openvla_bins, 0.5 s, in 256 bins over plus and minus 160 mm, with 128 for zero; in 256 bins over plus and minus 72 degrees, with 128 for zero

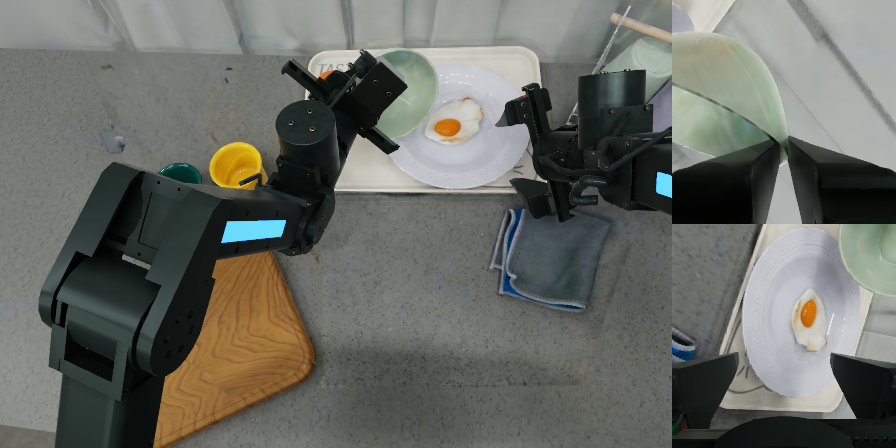R 231 -94 707, -29 -17 94, -33 -91 -26, 77. L 34 -203 686, 34 -81 47, -76 -54 -38, 5. Camera 734, -11 -40 -91

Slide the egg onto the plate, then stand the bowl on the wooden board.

130 131 125 128 128 128 254 48 206 117 87 146 120 0
